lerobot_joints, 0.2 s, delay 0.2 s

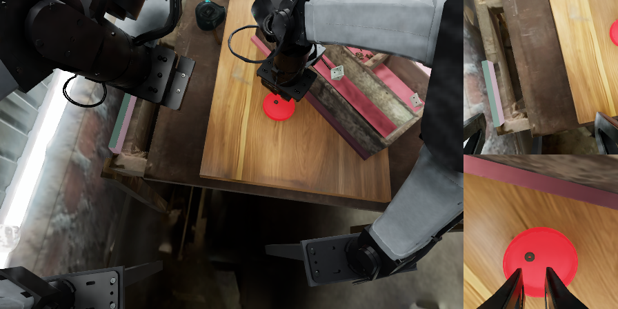R joints 18 114 74 -47 10 62, 358 -186 75, 11 -15 -98, -70 -71 3, 19. L joints -36 88 77 -53 -5 -8, 307 64 240, 40 -19 -89, -45 -89 -2, 90. Camera 54 2 598, 31 -10 -95, -13 -99 6
{"right_j1.pos": 18.1, "right_j2.pos": 113.7, "right_j3.pos": 74.0, "right_j4.pos": -47.1, "right_j5.pos": 10.3, "right_j6.pos": 62.3, "right_grip.pos": 20, "left_j1.pos": -36.1, "left_j2.pos": 88.1, "left_j3.pos": 76.8, "left_j4.pos": -52.5, "left_j5.pos": -5.0, "left_j6.pos": -7.8, "left_grip.pos": 92}

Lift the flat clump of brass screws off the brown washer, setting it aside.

{"right_j1.pos": 12.3, "right_j2.pos": 111.7, "right_j3.pos": 86.6, "right_j4.pos": -60.5, "right_j5.pos": 8.7, "right_j6.pos": 62.3, "right_grip.pos": 20, "left_j1.pos": -36.1, "left_j2.pos": 88.1, "left_j3.pos": 76.8, "left_j4.pos": -52.5, "left_j5.pos": -5.0, "left_j6.pos": -7.8, "left_grip.pos": 92}
